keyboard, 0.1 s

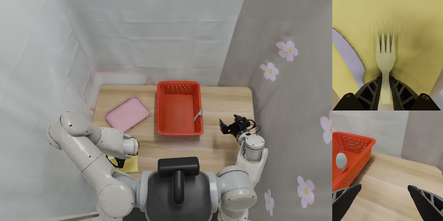R 320 1072 407, -25 56 79, 95 -1 30, 82. L -285 1211 233, -34 94 -3, 8 0 -100, 12. Camera 1228, -1 92 39, 100 1 0

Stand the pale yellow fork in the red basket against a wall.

L> r9 w1 x12
